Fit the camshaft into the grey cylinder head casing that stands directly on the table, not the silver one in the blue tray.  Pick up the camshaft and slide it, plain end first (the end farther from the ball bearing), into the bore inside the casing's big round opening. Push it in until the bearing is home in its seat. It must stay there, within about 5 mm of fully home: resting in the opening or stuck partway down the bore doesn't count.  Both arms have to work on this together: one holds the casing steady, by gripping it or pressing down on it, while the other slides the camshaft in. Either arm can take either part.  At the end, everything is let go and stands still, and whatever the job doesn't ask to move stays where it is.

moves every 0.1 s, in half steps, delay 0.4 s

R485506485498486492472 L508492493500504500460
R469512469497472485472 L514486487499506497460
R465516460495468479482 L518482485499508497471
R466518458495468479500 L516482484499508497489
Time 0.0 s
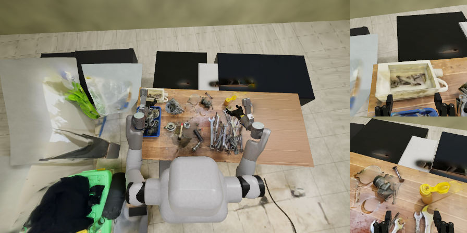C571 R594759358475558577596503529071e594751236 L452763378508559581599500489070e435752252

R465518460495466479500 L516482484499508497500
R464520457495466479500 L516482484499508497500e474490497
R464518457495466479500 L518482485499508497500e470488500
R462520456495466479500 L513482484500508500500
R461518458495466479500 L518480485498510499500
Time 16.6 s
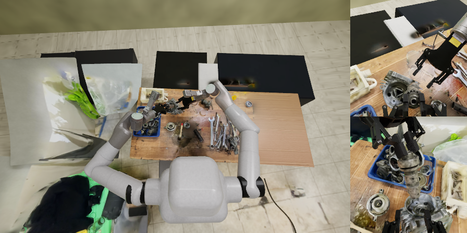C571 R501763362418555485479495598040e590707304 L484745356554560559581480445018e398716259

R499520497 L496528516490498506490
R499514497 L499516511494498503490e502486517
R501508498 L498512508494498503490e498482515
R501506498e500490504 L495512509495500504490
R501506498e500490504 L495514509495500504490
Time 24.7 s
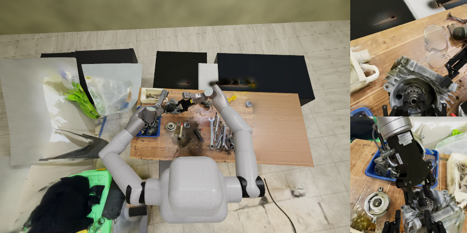C571 R500772362417553483480500598040e584710304 L489781369545575550586481452018e411720275

R504506500 L505502496
R504506500 L504502497
R503506499 L503502499
R503506499 L504502500
R504506500 L503504499
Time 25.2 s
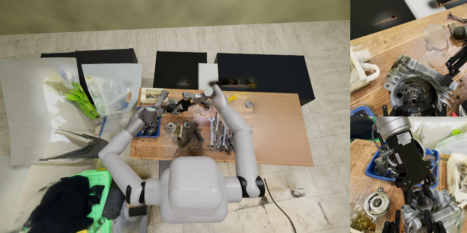C571 R500772362417553483480500598040e583710304 L488781369544575550586481452018e411720275

R504506500 L501506498
R503506499 L501508498
R503506499 L501510498
R503506499 L504512497
R504506497 L504514497
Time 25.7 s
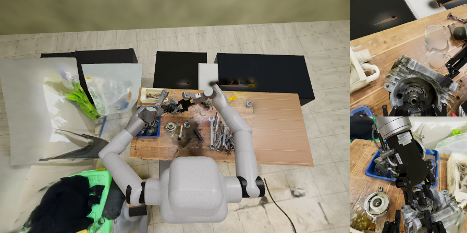C571 R500772362417553483480500598040e583710304 L489781369544575550586481452018e411721275

R503506499 L504518497
R503504499 L503520495
R501504498 L501522494
R501504498 L500526491
L499528490
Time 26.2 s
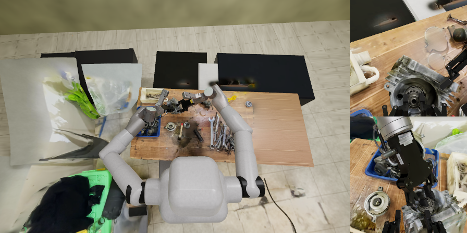C571 R500772362417554484480500598040e584710304 L490781370545574551586481452018e412721276

L500500500500500500490
L500500500
hold
hold
L497506494
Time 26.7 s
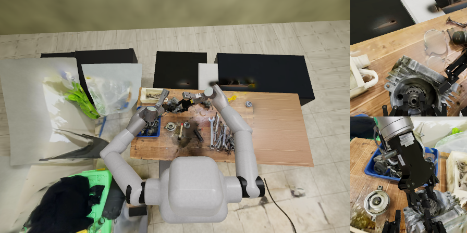C571 R500773362417554484481500598040e583710304 L491781371545573552585481452018e412721276

L494510490496500503490
L492514486
L488516484495502504490
L490516485494502503490
L491518488
L493520492
L493522492
L495526493
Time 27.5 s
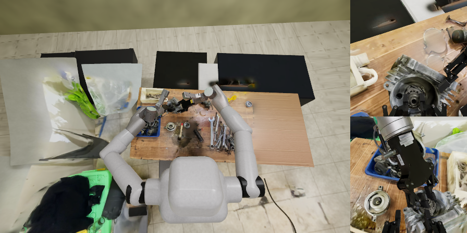C571 R500773362417554483480500598040e583710304 L490781370545574550585481451018e412721276

L500500500500500500490
L500500500
L498506499
L498504499
hold
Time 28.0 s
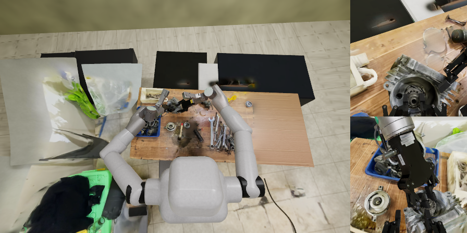C571 R500773362417554483480500598040e583710304 L490781370546573550585480451018e412721276

hold
L498502499498500504490
R501502498 L498500499
R501504498 L500498500
R503504499
R502504501
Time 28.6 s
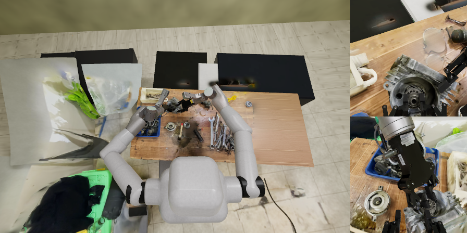C571 R500773362417554483480500598040e583710304 L491781370545574550585481451018e412721276

hold
hold
R504502502
R504502502
R504502500
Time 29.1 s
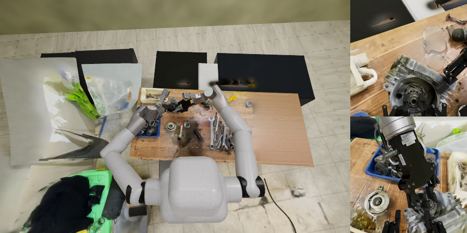C571 R500773362417554483480500598040e583710304 L491781370545575549585481451018e413721277

R504502500
R504502502
R504502502
R504502502
R504502502 L500498500
R505504503
R505506503 L501498503
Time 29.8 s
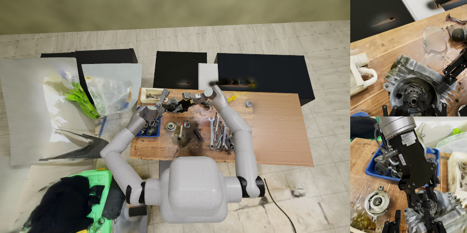C571 R500773361417554483480500598040e583710304 L491781370545575549585481451018e413721277

R505506503
R505506503
R507506504
R507506504
R507506504
R507506504
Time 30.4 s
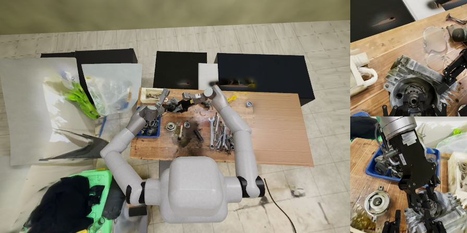C571 R500773361417553483480500598040e582711304 L490781370545575549585481451018e413721277

R507506504
R506506501
R506506501
R508504502
R508504502
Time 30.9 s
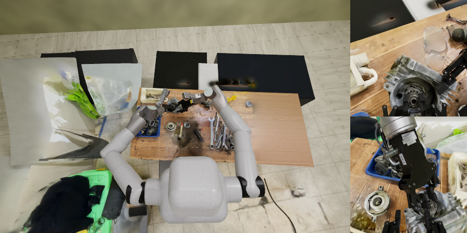C571 R500773362417553483479500598040e582711304 L491781370545575549585481451018e413721277

R508506502
R505504503 L502500501
R505504503 L502502501
R508504502
R508504502 L503504499
R508504502 L503506499
R505504503 L503506499
